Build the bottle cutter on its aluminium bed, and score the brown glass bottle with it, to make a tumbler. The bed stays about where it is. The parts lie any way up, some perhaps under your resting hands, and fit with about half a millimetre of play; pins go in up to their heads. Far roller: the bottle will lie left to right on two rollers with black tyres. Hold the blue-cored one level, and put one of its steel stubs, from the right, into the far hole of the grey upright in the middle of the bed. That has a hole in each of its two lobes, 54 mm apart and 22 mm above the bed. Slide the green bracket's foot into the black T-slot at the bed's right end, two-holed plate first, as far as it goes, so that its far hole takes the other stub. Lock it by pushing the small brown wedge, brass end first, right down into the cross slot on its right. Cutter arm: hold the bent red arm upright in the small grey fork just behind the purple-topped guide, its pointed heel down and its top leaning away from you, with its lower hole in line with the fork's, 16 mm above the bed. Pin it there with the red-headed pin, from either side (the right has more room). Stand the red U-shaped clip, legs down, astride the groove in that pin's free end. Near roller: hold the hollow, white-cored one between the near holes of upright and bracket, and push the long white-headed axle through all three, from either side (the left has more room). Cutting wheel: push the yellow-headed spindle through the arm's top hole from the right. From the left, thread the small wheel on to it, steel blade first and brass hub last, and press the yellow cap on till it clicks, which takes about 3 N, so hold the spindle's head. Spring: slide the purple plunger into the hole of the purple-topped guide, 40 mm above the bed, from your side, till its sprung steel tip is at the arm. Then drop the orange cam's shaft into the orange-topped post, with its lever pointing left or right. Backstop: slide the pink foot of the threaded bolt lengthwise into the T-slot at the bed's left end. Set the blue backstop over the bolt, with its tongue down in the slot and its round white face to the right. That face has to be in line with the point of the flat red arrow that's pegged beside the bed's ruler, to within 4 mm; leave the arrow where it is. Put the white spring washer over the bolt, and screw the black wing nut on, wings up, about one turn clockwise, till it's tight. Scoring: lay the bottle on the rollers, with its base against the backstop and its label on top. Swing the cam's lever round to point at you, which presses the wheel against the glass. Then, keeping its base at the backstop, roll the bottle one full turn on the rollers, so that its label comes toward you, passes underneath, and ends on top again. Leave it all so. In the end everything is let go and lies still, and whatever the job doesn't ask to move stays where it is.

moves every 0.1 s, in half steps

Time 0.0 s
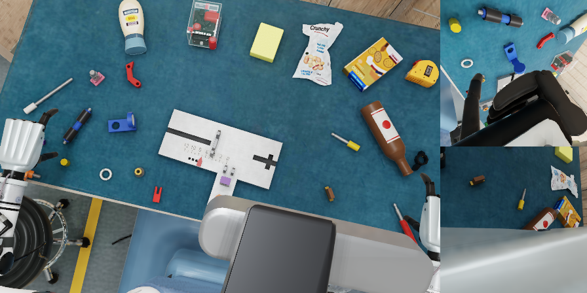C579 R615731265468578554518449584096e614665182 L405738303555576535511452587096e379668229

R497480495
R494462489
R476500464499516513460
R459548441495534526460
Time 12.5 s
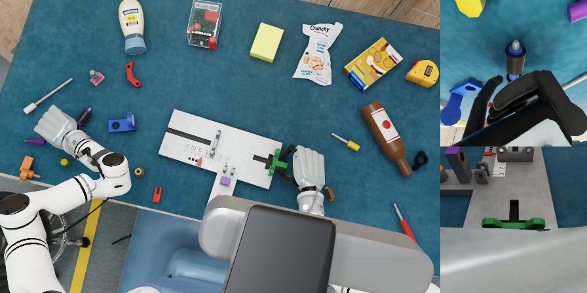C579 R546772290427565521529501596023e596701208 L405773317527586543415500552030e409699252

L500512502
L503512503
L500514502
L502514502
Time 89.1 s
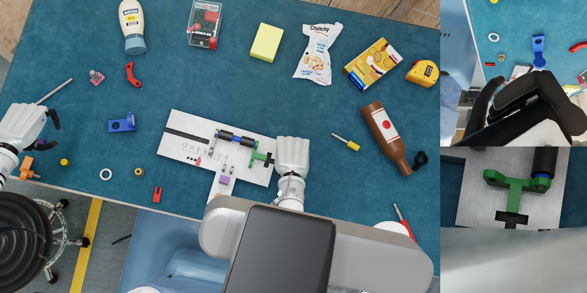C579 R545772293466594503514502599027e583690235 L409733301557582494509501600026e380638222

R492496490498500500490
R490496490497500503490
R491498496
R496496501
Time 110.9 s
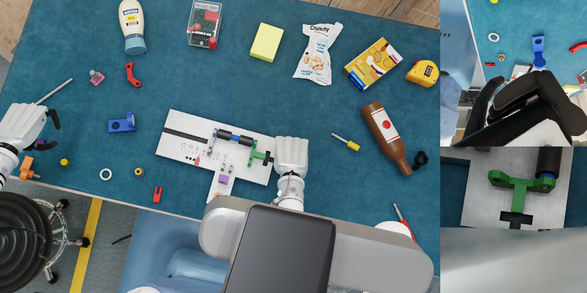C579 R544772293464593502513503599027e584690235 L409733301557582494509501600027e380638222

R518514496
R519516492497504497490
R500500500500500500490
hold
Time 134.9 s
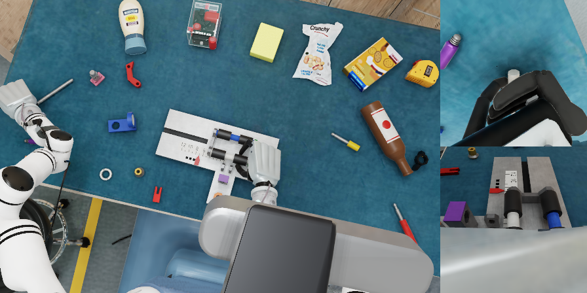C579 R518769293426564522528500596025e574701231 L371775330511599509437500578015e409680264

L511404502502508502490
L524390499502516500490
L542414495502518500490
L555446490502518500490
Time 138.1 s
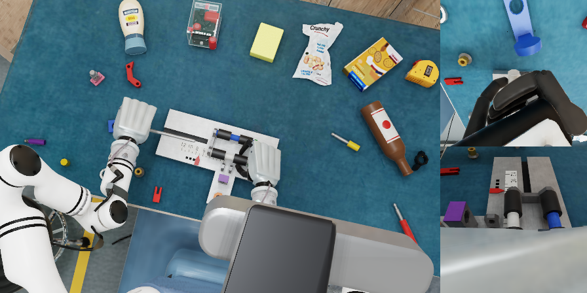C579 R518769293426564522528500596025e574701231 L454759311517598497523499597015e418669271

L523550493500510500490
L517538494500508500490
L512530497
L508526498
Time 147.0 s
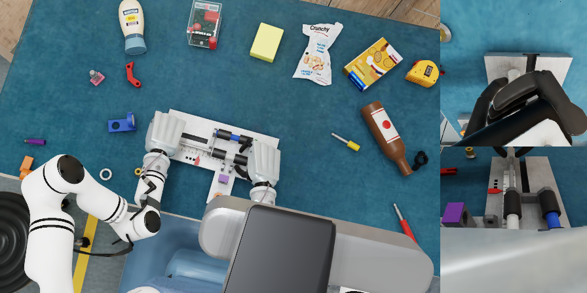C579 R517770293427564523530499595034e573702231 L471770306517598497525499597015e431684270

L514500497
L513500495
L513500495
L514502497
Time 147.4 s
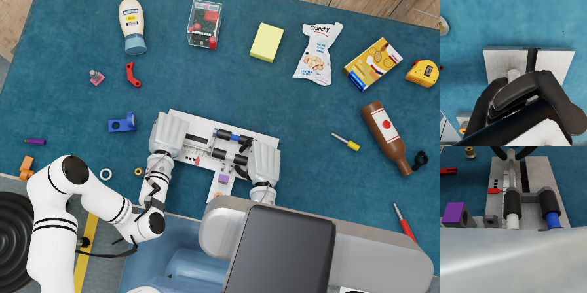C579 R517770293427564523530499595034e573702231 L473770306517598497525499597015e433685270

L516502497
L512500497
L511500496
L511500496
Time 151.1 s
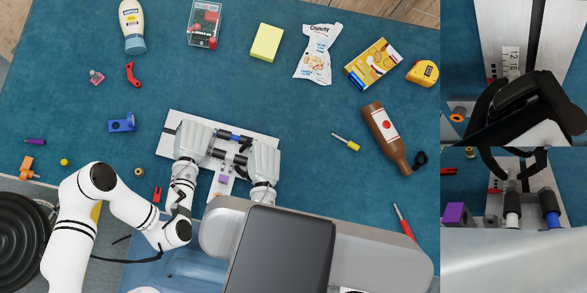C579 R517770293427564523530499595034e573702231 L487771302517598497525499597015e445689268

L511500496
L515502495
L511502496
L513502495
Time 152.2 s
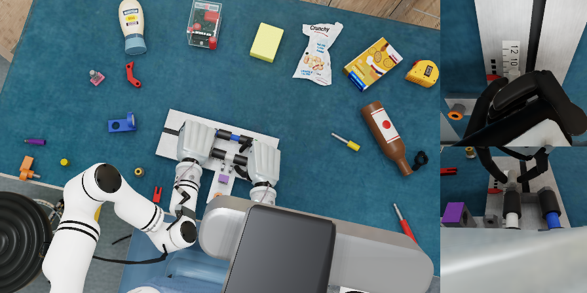C579 R517770293427564523530499595035e573702231 L489771301517598497525499597015e447690268

L507502496
L500500500
hold
hold
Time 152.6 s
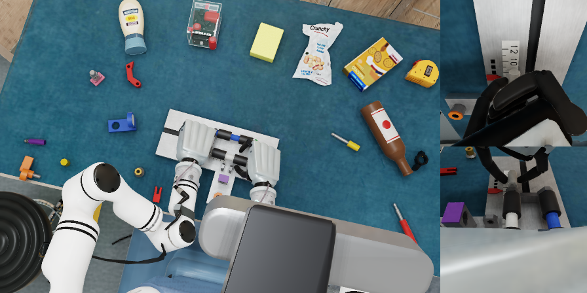C579 R517770293427564523530499595035e573702231 L489771301518598497525499597015e446690268

hold
hold
L500502500
L498502500
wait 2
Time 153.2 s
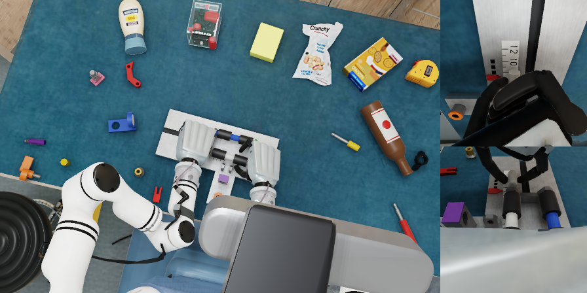C579 R517770293427564523530499595035e573702231 L489771301518598497525498597015e446690268

hold
hold
L502502500
L504502499
L506502499
L500500500
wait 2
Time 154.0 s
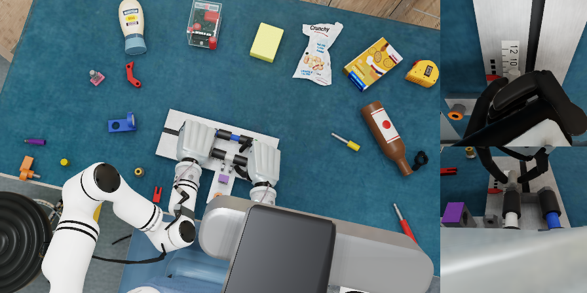C579 R517770293427564523530499595035e573702231 L489771301518598497525499597015e446690268

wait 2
L498500500
L494502501
L496500501500500502490
L496500501501498506490
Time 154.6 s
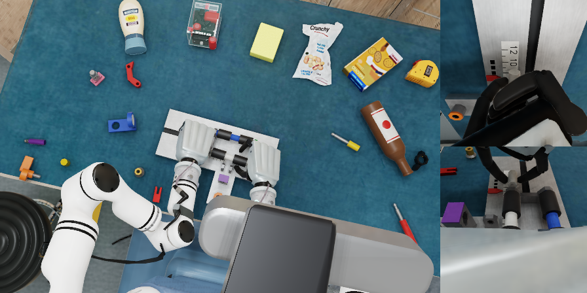C579 R517770293427564523530499595035e573702231 L489771301517598497526498597015e446690268

hold
hold
hold
hold
L502500500
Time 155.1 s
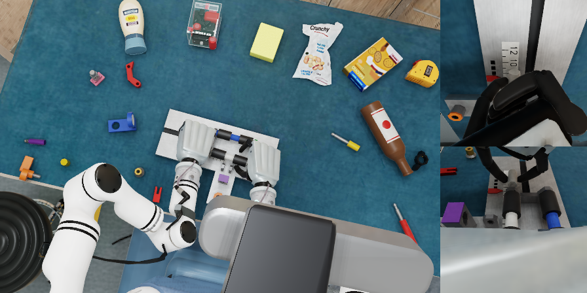C579 R517770293427564523530499595035e573702231 L489771301516599497525498597015e447690268

L504500499
L508500498
L500500500
hold
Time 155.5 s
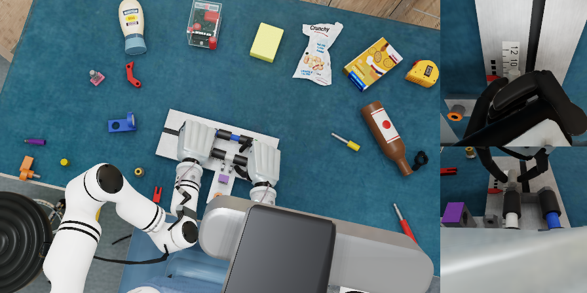C579 R517770293427564523530499595035e573702231 L489771301515599498524499597015e448690268

hold
hold
hold
hold
L498500500
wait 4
L500500500
L504500499
L506500499
L507500496
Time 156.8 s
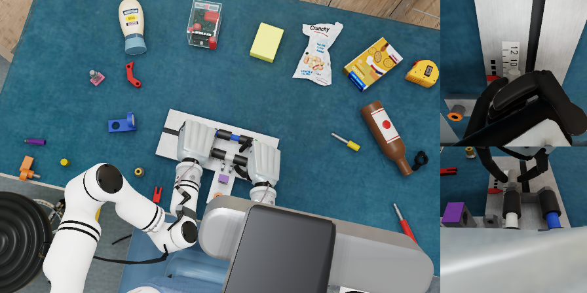C579 R517770293427564523530499595035e573702231 L489771301515599498524499597015e448690268

L500500500
hold
hold
hold
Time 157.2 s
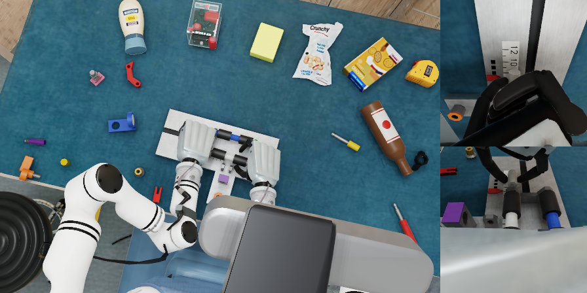C579 R517770293427564523530499595035e573702231 L489771301516599497525499597015e447690268

hold
L498500500
L496500501
L496500501499500496490
L498502500498500490490
L498502500499500494490
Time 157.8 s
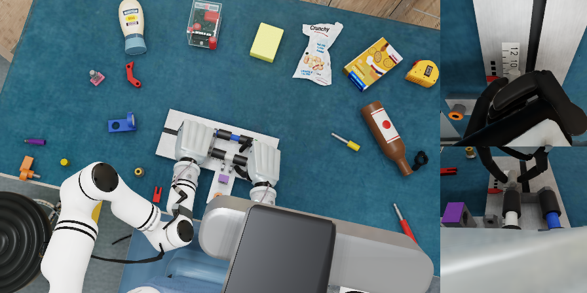C579 R517770293427564523530499595035e573702231 L489771301520598496525499597015e445689268

hold
hold
hold
L502500500
L506500499
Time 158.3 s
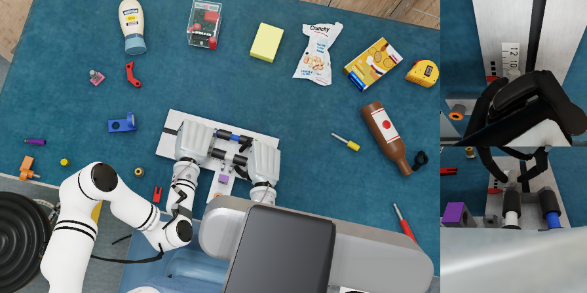C579 R517770293427564523530499595035e573702231 L489771301519598497525498597015e445689268

L508500498
L500500500
hold
hold
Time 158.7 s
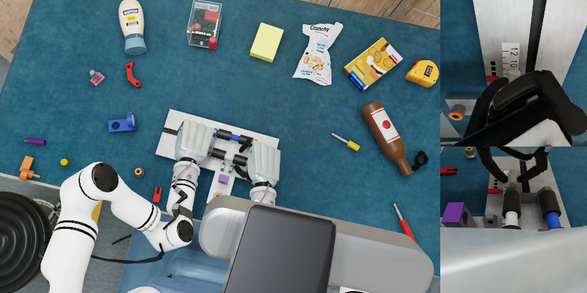C579 R517770293427564523530499595035e573702231 L489771301519598497525499597015e445690268

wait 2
L498500500
L496500501
L496500501
L496500501
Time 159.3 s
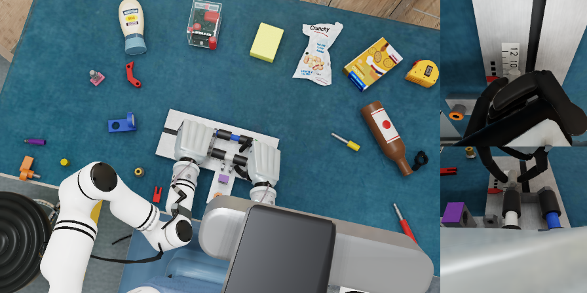C579 R517770293427564523530499595035e573702231 L489771301520598496525499597015e445689268

L496500501
L496500501
L496500501
L496500501
L496500501
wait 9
L502498500500500502490
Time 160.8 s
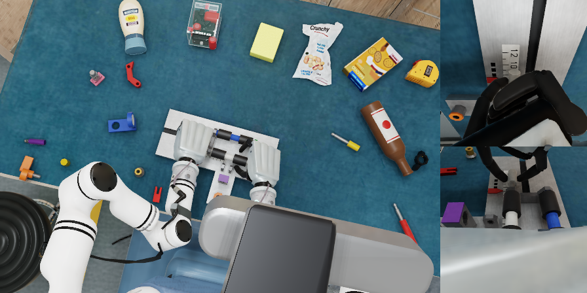C579 R517770293427564523530499595035e573702231 L488771302519598497525499597015e445689268

L502498500501500504490
L506498499
L510500498
L514500497
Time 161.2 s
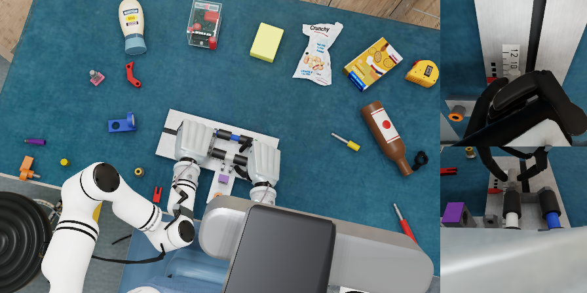C579 R517770293427564523530499595035e573702231 L488771302517599497524499597015e446689268

L514500497
L500500500500500500490
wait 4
L504500499
L506502499499502496490
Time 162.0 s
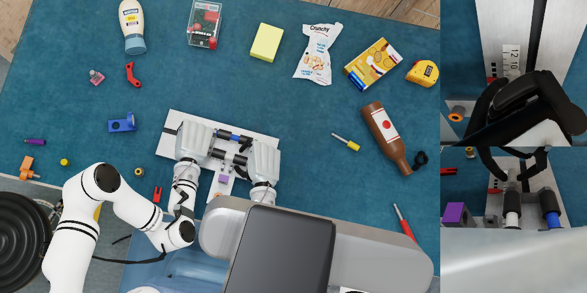C579 R517770293427564523530499595035e573702231 L488771302517598497524499597015e447690268

L510502498
L510500498
L511500496
L500500500
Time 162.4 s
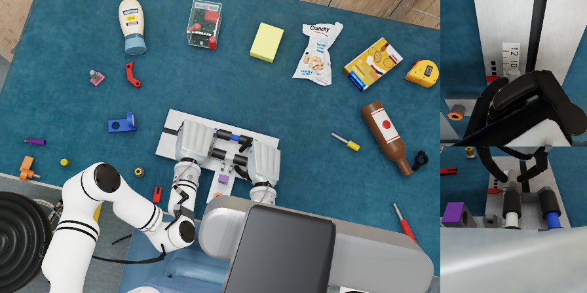C579 R517770293427564523530499595035e573702231 L489771301518598497524498597015e446690268

L500500500
hold
hold
hold
L498498500501498504490
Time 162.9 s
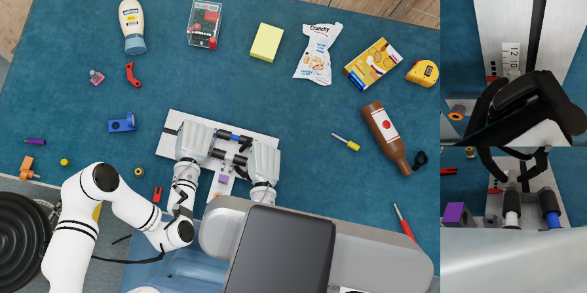C579 R517770293427564523530499595035e573702231 L488771301518598497524499597015e446690268

L496498501501496506490
L498498500501496506490
L500498498504496507490
L500498500503496503490
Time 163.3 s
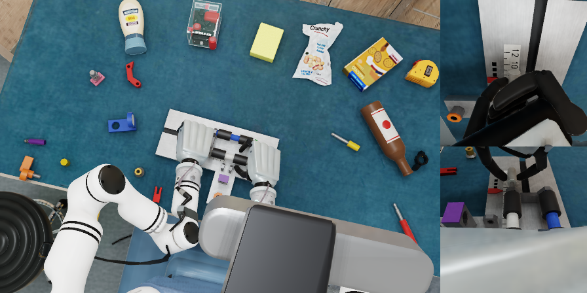C579 R517770293427564523530499595035e573702231 L488770301513599499522498598015e449690267

hold
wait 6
L502500498
L503500497
L505500497
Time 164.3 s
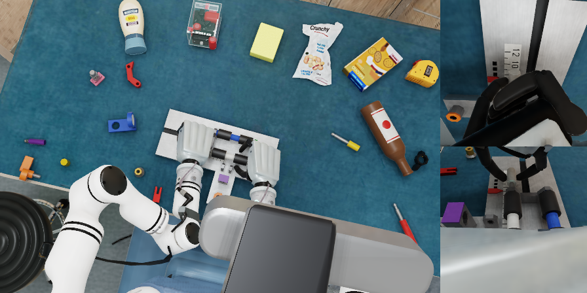C579 R517770293427564523530499595035e573702231 L488770301514599499521498598015e449691267

L507500496
L508500498
L508502498
L507500496
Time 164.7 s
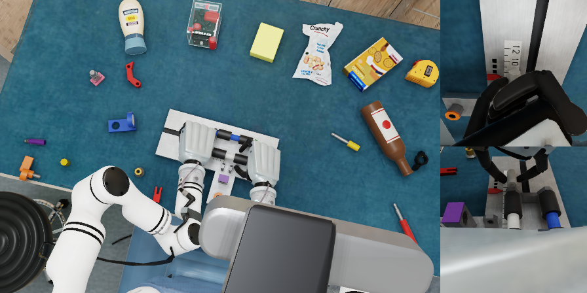C579 R517770293427564523530499595035e573702231 L489770301514599499521498598015e450691267

L500500500
L500500500
hold
hold
hold
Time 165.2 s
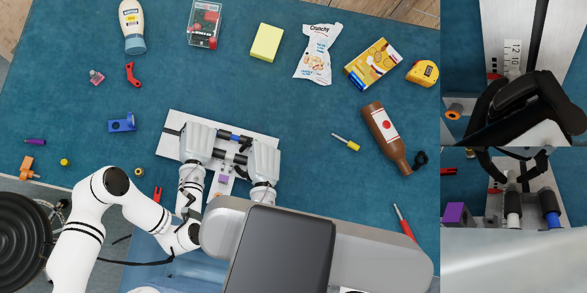C579 R517770293427564523530499595035e573702231 L490770301514599499521498598015e451691267

L500500500500500500536
L500500500500500500536
L500500500500500500525
L500500500500500500507
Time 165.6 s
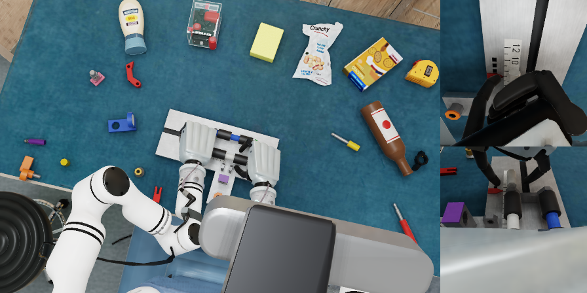C579 R517770293427564523530499595036e573702231 L490770301514599499521498598040e450691267

L498500500500500500505
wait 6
L494500501497500486500
L486500503492500473500
L477500507492500471500
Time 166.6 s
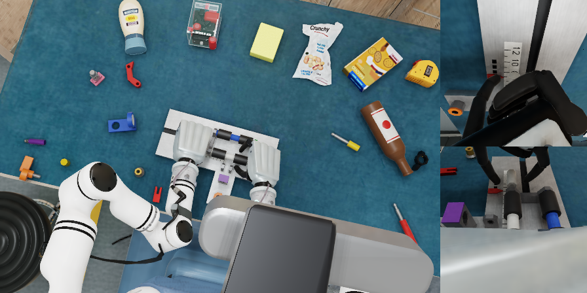C579 R517770293427564523530499595036e573702231 L488770301527596496520498598040e443689268

L479500507491500469500
L480500504491500469500
L478500505489500470500
L480500504489502470500
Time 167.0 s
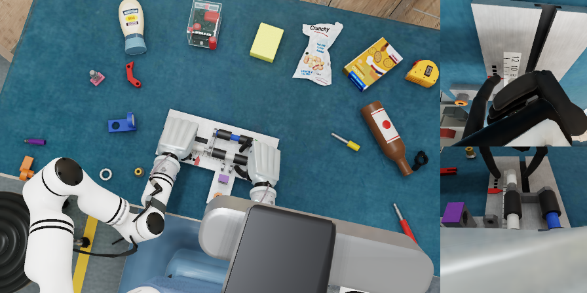C579 R517770293427564523530499595036e573702231 L485770302549587490520500598040e429686269

L478502505492502471500
L484500491497502484500
L488498482
L497494478
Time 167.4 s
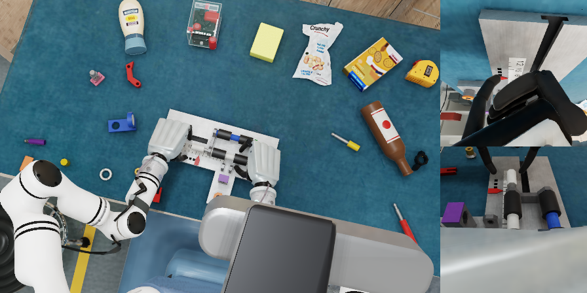C579 R517770293427564523530499595036e573702231 L482770301557581487521501598041e420685267

L496498489
L498498490
L497498488
L497498484
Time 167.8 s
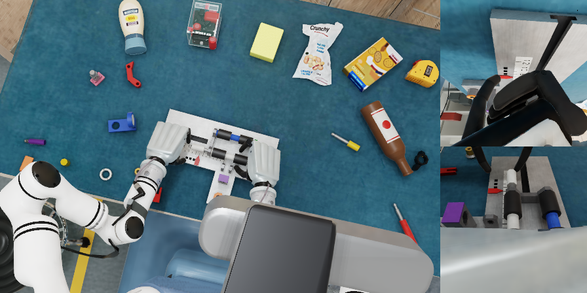C579 R517770293427564523530499595036e573702231 L481769298557581487521501598041e420686267

L497498484
L497498488
L499500494
hold
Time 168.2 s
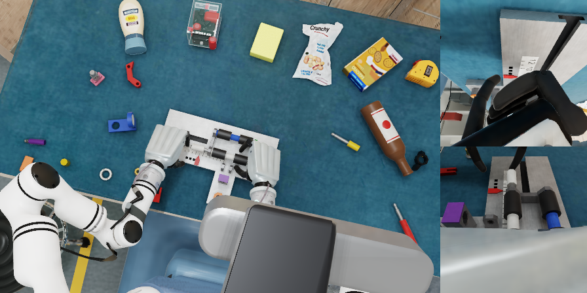C579 R517770293427564523530499595036e573702231 L481769297557581487521501598041e419686266

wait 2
L505500497
L511500496
L516500497
L518498498
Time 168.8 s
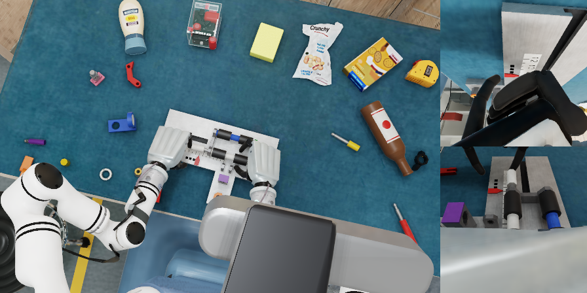C579 R517770293427564523530499595036e573702231 L483769296557581487521501598041e421687266

L516498499
L516498497
L516500497
L516500499
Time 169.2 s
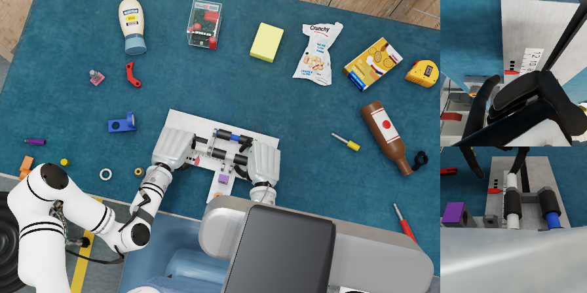C579 R517770293427564523530499595036e573702231 L485769295557581487520501598041e423688266

L512500499
L508498498
L500500500
L500500500500500500500
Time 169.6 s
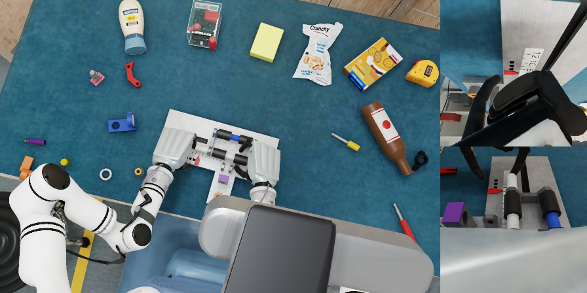C579 R517770293427564523530499595036e573702231 L485769295557581488520501598041e423689266

hold
hold
hold
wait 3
R502470500 L491478506
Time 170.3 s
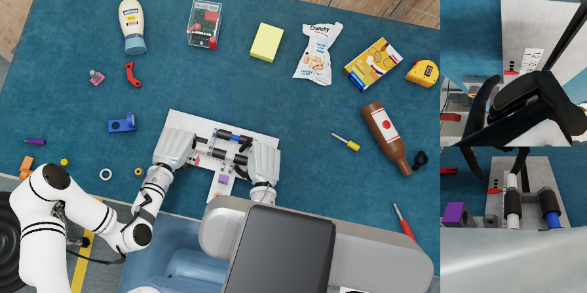C579 R517769293427565523530500595036e574701232 L485769295557581487520501598041e423688267

R502442500 L480456511
R511408502 L459460548507506515484
R520392498500500498500 L443478576515512530484
R532384495499500496500 L440488593521516542491
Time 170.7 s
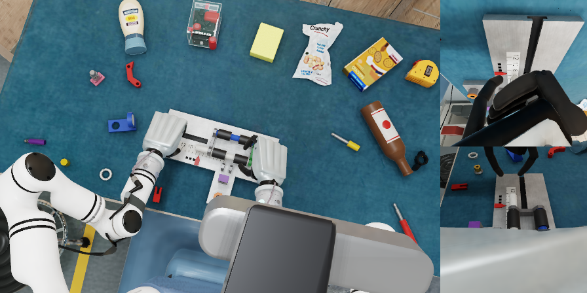C579 R520752292428566522529500596036e580693234 L477762305544589490526498596030e421678270

R537384492 L440498591524520552500
R559408489499500496500 L447498587524524556500
R579432487499500494500 L446500583526524556500
R604474490498500492500 L448502583526522556500
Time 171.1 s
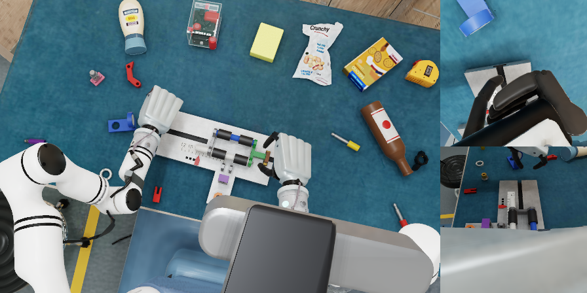C579 R532736290430568521529500596036e592680233 L465762323504600504544494590030e427672273

R614504496498500490500 L448506583527522558500
R628518487496500489500 L453518578523520550500
R634514477498498490500 L456532571519518543500
R639504462497500488500 L472544543513514532500
